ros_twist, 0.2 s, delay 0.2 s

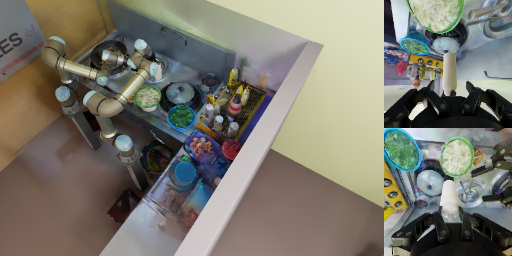R 595 -174 461, 44 8 -89, -16 99 0, 47. L 530 -109 428, 63 -66 -41, 72 69 0, 88. Camera -435 -1386 1998, 41 34 -85, 64 -77 0

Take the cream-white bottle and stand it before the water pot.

right_twist: {linear: {x: 0.000, y: 0.000, z: 0.000}, angular: {x: 0.00, y: 0.00, z: 0.00}}
right_gripper: {position: 0.007}
left_twist: {linear: {x: 0.119, y: -0.115, z: -0.063}, angular: {x: 0.00, y: 0.00, z: 0.00}}
left_gripper: {position: 0.088}
